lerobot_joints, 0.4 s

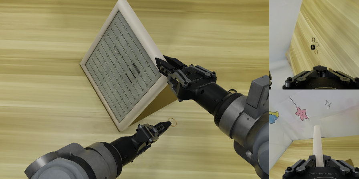R joints -65 46 -8 127 70 -22 18, 415 13 202, 63 68 -37, 48 -72 -51, 16. L joints 83 -45 10 -134 70 8 37, 304 -16 115, 53 -62 -57, -36 45 -82, 0. Camera 97 40 1000, 30 2 -95, 6 -100 0
{"right_j1.pos": -65.2, "right_j2.pos": 46.3, "right_j3.pos": -8.1, "right_j4.pos": 126.8, "right_j5.pos": 70.3, "right_j6.pos": -22.4, "right_j7.pos": 17.7, "right_grip.pos": 16, "left_j1.pos": 82.7, "left_j2.pos": -44.8, "left_j3.pos": 9.9, "left_j4.pos": -133.6, "left_j5.pos": 70.3, "left_j6.pos": 7.9, "left_j7.pos": 36.8, "left_grip.pos": 0}

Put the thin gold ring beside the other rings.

{"right_j1.pos": -65.2, "right_j2.pos": 46.3, "right_j3.pos": -8.1, "right_j4.pos": 126.8, "right_j5.pos": 70.3, "right_j6.pos": -22.4, "right_j7.pos": 17.7, "right_grip.pos": 0, "left_j1.pos": 75.7, "left_j2.pos": -54.8, "left_j3.pos": 15.3, "left_j4.pos": -125.8, "left_j5.pos": 74.0, "left_j6.pos": 7.1, "left_j7.pos": 42.2, "left_grip.pos": 0}
